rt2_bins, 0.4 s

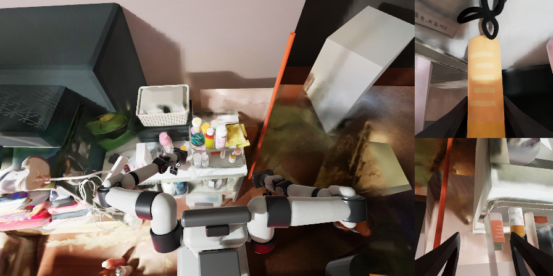R 296 -258 113, 61 11 -79, -17 99 1, 52. L 485 124 69, 65 -33 -68, 45 89 0, 32. Camera -126 28 1225, 51 -3 -86, -8 -100 -1

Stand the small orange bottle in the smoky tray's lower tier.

0 128 128 128 128 128 128 109 125 125 141 128 128 128 183
